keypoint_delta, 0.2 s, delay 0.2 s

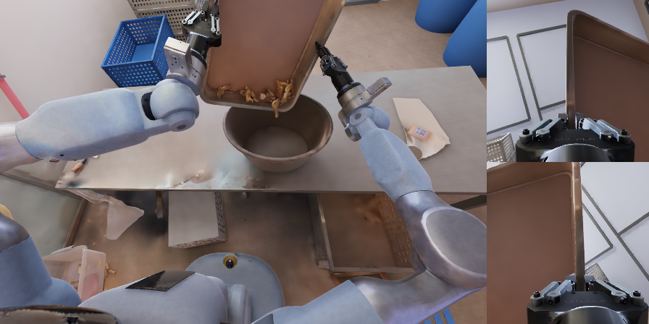R 187 421 609, -39 -26 89, 72 52 47, 12. L -101 245 564, 27 -18 94, 93 30 -21, 11. Camera 1380, -11 89 44, 99 12 0

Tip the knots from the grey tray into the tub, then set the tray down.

R509507485520486504503473493 L511500488499482495521487490
